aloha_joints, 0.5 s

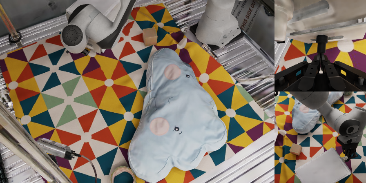R joints -5 38 -4 -104 -46 132 133, 603 -204 68, -10 -56 -82, -49 75 -45, 2. Camera 733 606 976, -24 -45 -86, -88 48 0
[-0.095, 0.670, -0.078, -1.821, -0.798, 2.295, 2.321, 0.02]

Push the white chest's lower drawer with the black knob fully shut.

[-0.106, 0.619, -0.077, -1.888, -0.803, 2.330, 2.330, 0.01]
